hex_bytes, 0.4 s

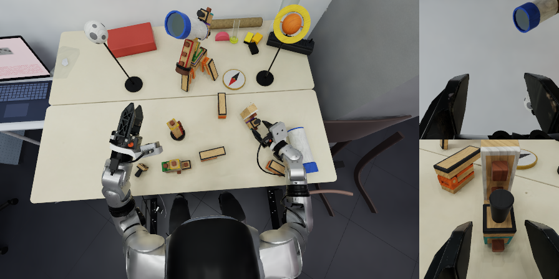R 185 648 230, -52 34 78, 83 -1 56, 48. L -177 397 186, 29 -31 91, -8 94 34, 51. Camera 703, 0 96 27, 100 0 0

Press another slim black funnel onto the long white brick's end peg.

8928007718008008006B149490276A4354925E55DF
